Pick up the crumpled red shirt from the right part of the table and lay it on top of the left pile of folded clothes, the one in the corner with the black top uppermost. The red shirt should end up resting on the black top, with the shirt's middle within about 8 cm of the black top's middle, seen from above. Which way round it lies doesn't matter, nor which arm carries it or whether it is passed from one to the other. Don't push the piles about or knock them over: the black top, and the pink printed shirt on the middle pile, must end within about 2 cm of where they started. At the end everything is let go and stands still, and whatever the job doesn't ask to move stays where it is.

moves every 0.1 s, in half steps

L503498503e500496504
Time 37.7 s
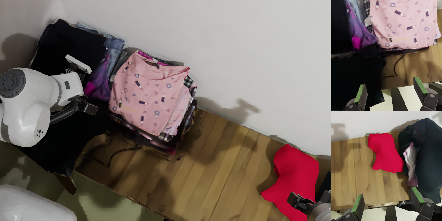C559 R597729315521587545588504452088e515688187 L436733396523589540589498454088e383687256

L509492509500498500500e501486513
L521484521499496503500e502472528
L535476533499494503500e504456547
L550470543499494503500e507446563
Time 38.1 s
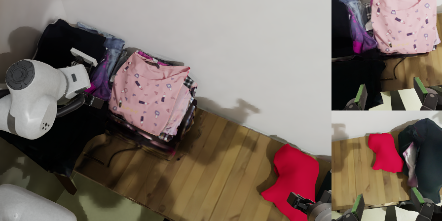C559 R597729315521587545588504452088e515688187 L441729401521589540590499457088e384681263

L564468550500494504500e513442573
L582468555500492504500e521438585
L604470560501492502500e531436598
L624476560503494501500e542442606
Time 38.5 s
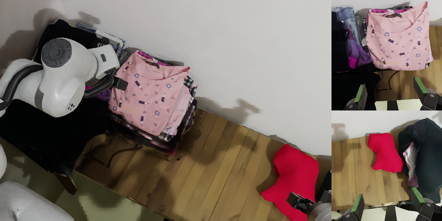C559 R597729315521587545588504452088e515688187 L460723412518589542592500461088e390669281

L646484557e554448614
L671492548502496499500e567456619
L689504540500496496500e581466621
L704520524499498494500e593480618
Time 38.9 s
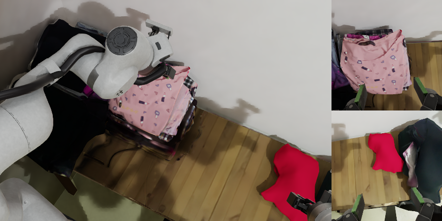C559 R597729315521587545588504452088e515688187 L497723421519588543593498463088e404661305

L719536504498500490500e604496613
L727550483497500488500e613510605
L726562461494500487500e619526593
L720574442492500486500e620540582
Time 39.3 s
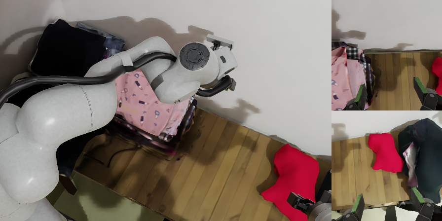C559 R597729315521587545588504452088e515688187 L545736414527588539592488462088e427664325

L712584426490500487500e621552568
L699592410489500485500e619564554
L680594399487498486500e612570539
L656594394485496487500e600574527
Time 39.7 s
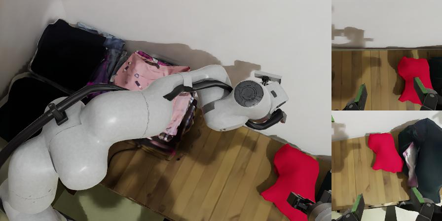C559 R597729315521587545588504452088e515688187 L585756393536588530590475464088e451676336

L637592394483496488500e592576518
L616588397484498490500e581574509
L594582407487496491500e567570503
L575568418488496492500e554560498
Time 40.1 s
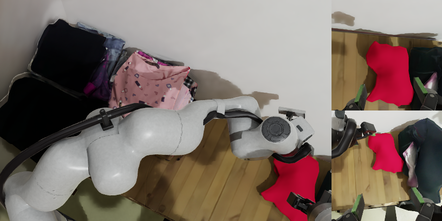C559 R597729315521587545588504452088e515688187 L608775370542588521589465470088e467691337

L555554433490496493500e540550497
L537538455492498497500e528536498
L522520475e517522499
L509506491e506508499
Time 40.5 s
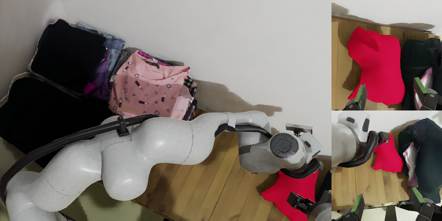C559 R597729315521587545588504452088e515688187 L615782362544588517588461472088e473698337

hold
hold
hold
hold
L514518507499498498479
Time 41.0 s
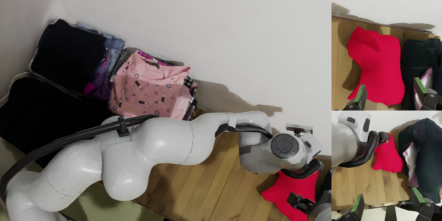C559 R597729315521587545588504452088e515688187 L615783362544588517588461473086e473699337

L527538512499498498479
L537552514499500498466
L535548510500500500476
L528534509502500499485
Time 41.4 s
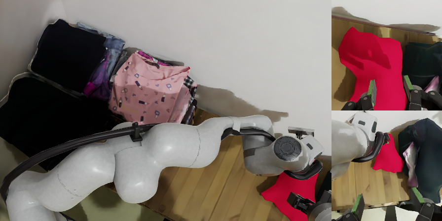C559 R597729315521587545588504452088e515688187 L620792364544588517588460474056e478708338

L521530508502500499494
L519530507
L519530507
L512516503500502500460
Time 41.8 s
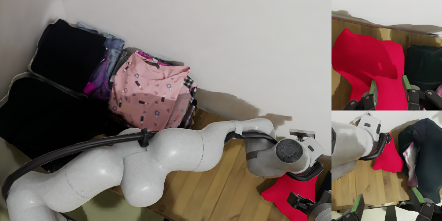C559 R597729315521587545588504452088e515688187 L624798366545588517588460474049e481716338

L506506499501500502460
L502500499500500500460
L504500498500500500463
L501504497500500500472
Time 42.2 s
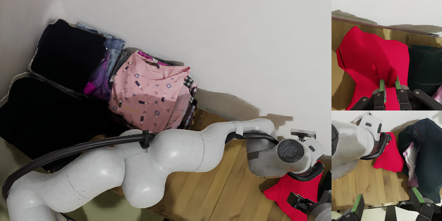C559 R597729315521587545588504452088e515688187 L625798366544588517588461474020e482717338

L502502499500500500480
L502502499500500500480
L502502499500500500480
L493480499
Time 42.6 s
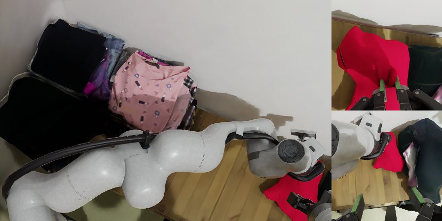C559 R597729315521587545588504452088e515688187 L625798366544588518588461474020e482718337

L487458499
L471424500
L461406500500500500485
L449404494498500501485
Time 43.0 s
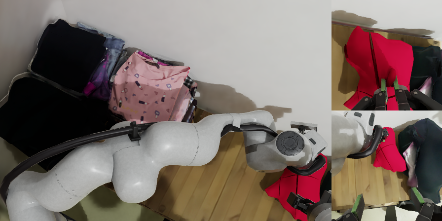C559 R597729315521587545588504452088e515688187 L620783366545588518588460474015e476705338

L446410492498500501485
L454430490
L462442493
L480474494
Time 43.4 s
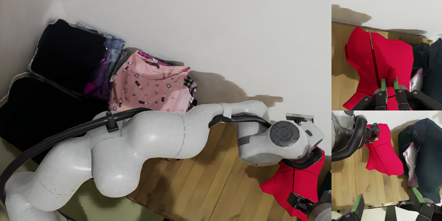C559 R597729315521587545588504452088e515688187 L612769364545588517588460474015e468692337

L490492498
hold
hold
L498492501
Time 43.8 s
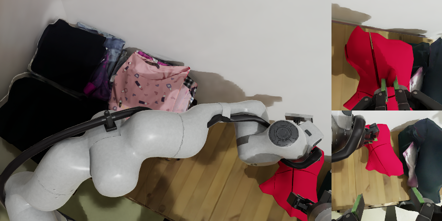C559 R597729315521587545588504452088e515688187 L612769364545588517588460474015e468691337

L498496501
hold
hold
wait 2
L484480507503502501490
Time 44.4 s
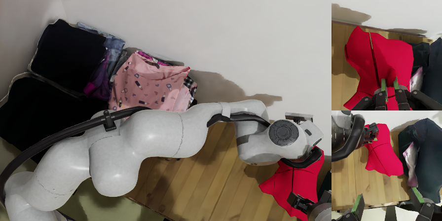C559 R597729315521587545588504452088e515688187 L611768364545588517588461473015e466690337

L467462515503504503490
L444434526502504505490
L433424526500504504486
L429418528502504504490
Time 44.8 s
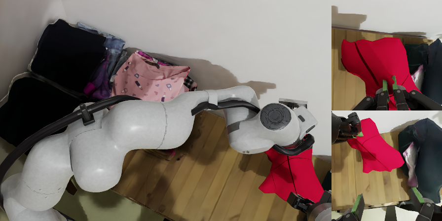C559 R597729315521587545588504452088e515688187 L600754370543589518588464470010e457681336

L427418529502502504490
L429418528500502504490
L429418528500504504490
L430420530
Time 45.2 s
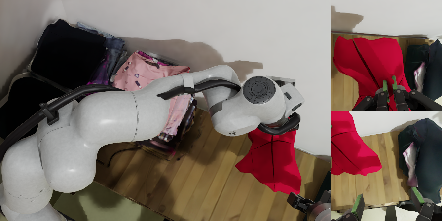C559 R597729315521587545588504452088e515688187 L585736377541590519589467468010e444671333

L431420527502502504490
L430420530
L428422530502502504490
L433438530502504504490
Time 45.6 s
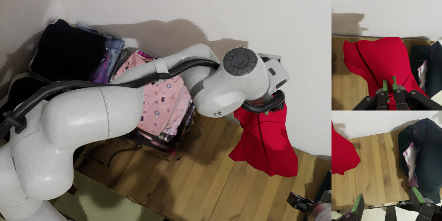C559 R597729315521587545588504452088e515688187 L571720384538590520589470466010e434665327

L438452528
L444464527499502503490
L443468530
L444470527501502502490
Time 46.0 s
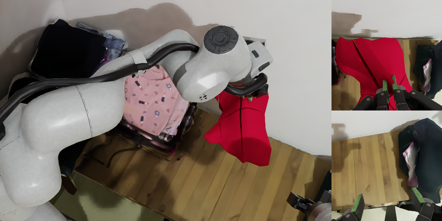C559 R597729315521587545588504452088e515688187 L558712390537591520589472464010e428663323

L444476527
L442480531501502502490
L442482533
L442488533501502502490
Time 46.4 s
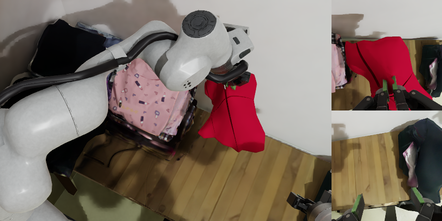C559 R597729315521587545588504452088e515688187 L546707397535591521589474463010e422661319

L440492532
L441496533501502502490
L441496533
L441498533501502502490
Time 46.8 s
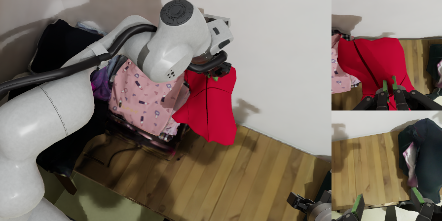C559 R597729315521587545588504452088e515688187 L534707404534592522589476461010e418660316

L441498533
L441498533500502500490
L441498533
L441500535501502502490
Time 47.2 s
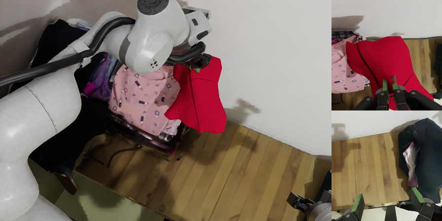C559 R597729315521587545588504452088e515688187 L521707412533592522589478460010e414660314

L441498533
L442498533501502502490
L441498535
L441498535500502500490
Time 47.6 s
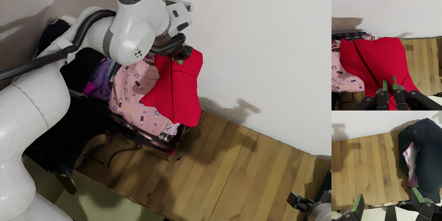C559 R597729315521587545588504452088e515688187 L508707420531592522589480459010e412660313

L441498535
L441498533501502502490
L442498533
L442498533501502502490
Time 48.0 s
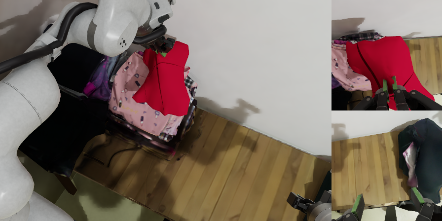C559 R597729315521587545588504452088e515688187 L496707427530593523589482458010e410660313

L441498533
L441498533501502502490
L443498534
L441498535503502501490
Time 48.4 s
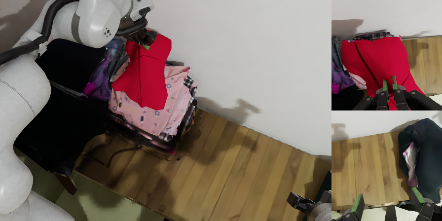C559 R597729315521587545588504452088e515688187 L483707435529593523588484456010e408659313

L442498537
L442498537500502500490
L444498536500502500490
L445498538501502502490
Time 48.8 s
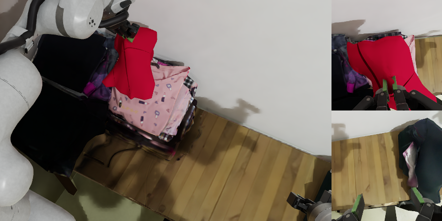C559 R597729315521587545588504452088e515688187 L470707442528593524588485455010e408660315

L444498536
L442498537501502502490
L442496537
L444496536500502500490
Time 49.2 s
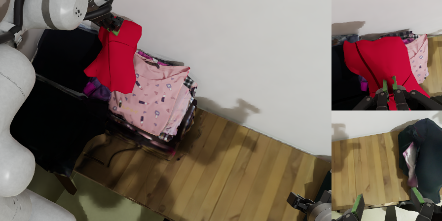C559 R597729315521587545588504452088e515688187 L458707450526593524588487454010e407660318

L442498537501502502490
L443498539
L445498538503502501490
L445496538
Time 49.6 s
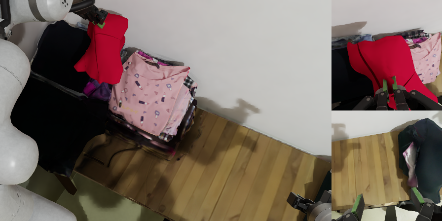C559 R597729315521587545588504452088e515688187 L445707457525593525587490453010e408660323

L442496537500502500490
L442498537501502502490
L443498539
L445498538500502500490
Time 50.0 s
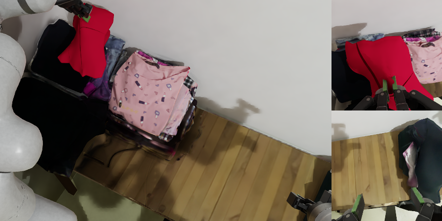C559 R597729315521587545588504452088e515688187 L434707464524594526587491452010e408661328

L442496537500504500490
L443496539
L445496538503502501490
L443498539
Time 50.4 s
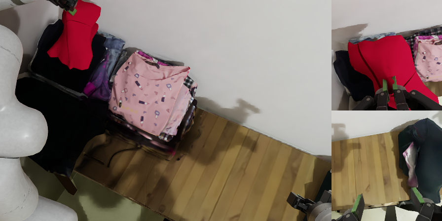C559 R597729315521587545588504452088e515688187 L420707473523594526586493450010e409663336

L442500537501502502490
L444508536
L447514537503502501490
L448518536
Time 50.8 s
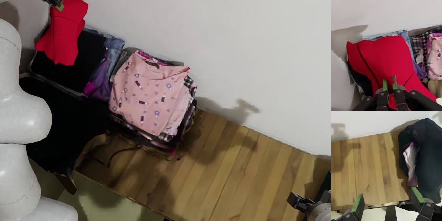C559 R597729315521587545588504452088e515688187 L408710480522594527586495449010e408666344

L461532526
L477544517
L493552510
L498546505
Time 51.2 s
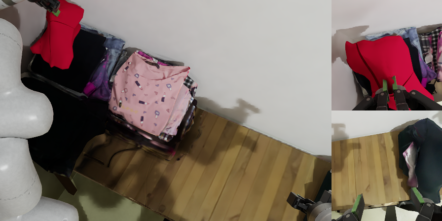C559 R597729315521587545588504452088e515688187 L403720483522594526586494449010e408667347

L503534501
L503526501
L500522500
L498520501
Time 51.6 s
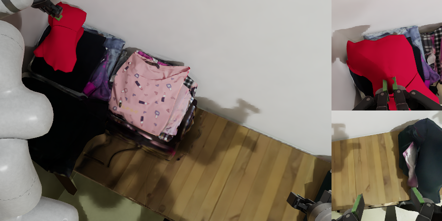C559 R597729315521587545588504452088e515688187 L404725483522594527586494449010e408667346

L497516499
L496516500
L496518500
L496520500
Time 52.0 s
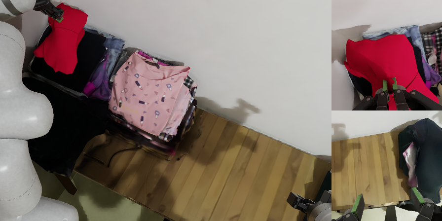C559 R597729315521587545588504452088e515688187 L404728483523594527585494448010e408667346

L494520501
L494516501
L492514501
L491512500
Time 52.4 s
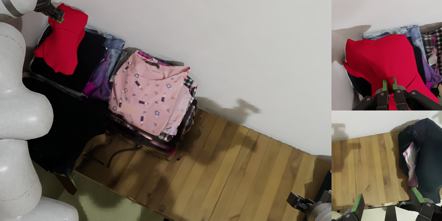C559 R597729315521587545588504452088e515688187 L405729483523593527585494448010e408667346

L491512500
L491512500
L494512501
L494512501
L494512501
L494512501
L494512501
L492512501
L492510501
L494510501
L494510501
L494510501499500503540
L494510501499500503540
L494508501499500503538
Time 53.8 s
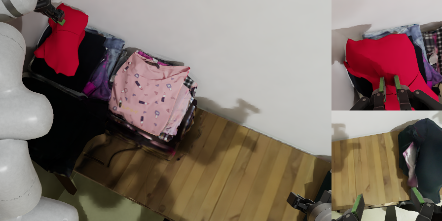C559 R597729315521587545588504452088e515688187 L404729483522594527585495448025e408667346

L495508502501498502529
L498478495501500502520
L501452487500500500511
L501420464
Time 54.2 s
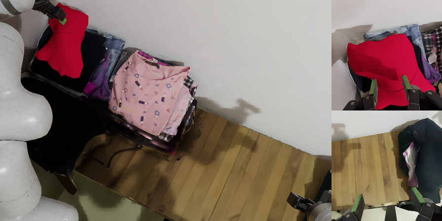C559 R597729315521587545588504452088e515688187 L404726482521594527586495448050e408666345

L499410450
L504414432
L507422424
L506442431
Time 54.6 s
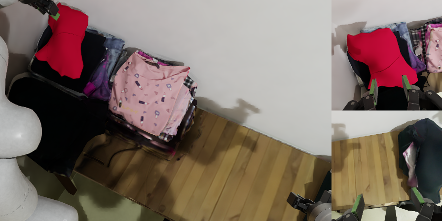C559 R597729315521587545588504452088e515688187 L404707468522594527586495448050e405662333

L504454446
L504478474
L503492492
hold
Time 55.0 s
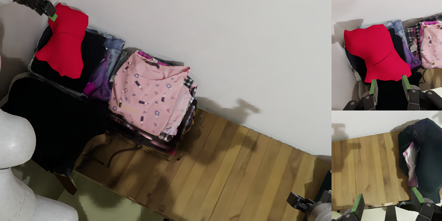C559 R597729315521587545588504452088e515688187 L405703463522594527586495448050e404661327

hold
L500496500
hold
hold
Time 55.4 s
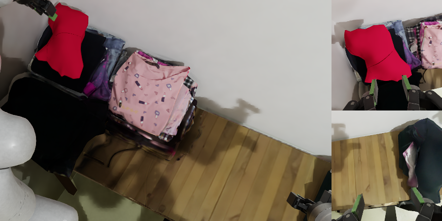C559 R597729315521587545588504452088e515688187 L405703463521594527586495449050e404661327

hold
hold
hold
hold
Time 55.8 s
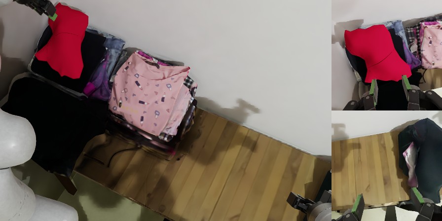C559 R597729315521587545588504452088e515688187 L405703463521594527586495449050e404661327

hold
hold
hold
hold
